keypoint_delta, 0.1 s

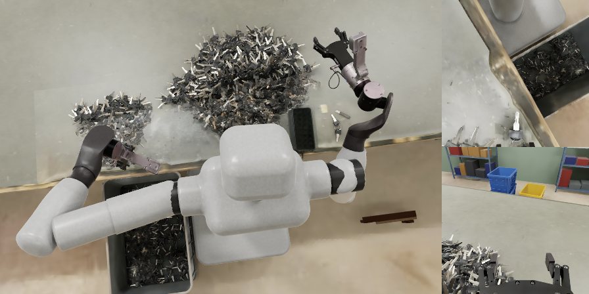R 349 1101 566, -39 24 89, 91 -2 41, 71. L -331 1314 196, 4 100 -1, -35 0 -94, 41. Camera 1350, 0 98 18, 100 0 0

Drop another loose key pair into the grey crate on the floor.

L508509492497501496499501505
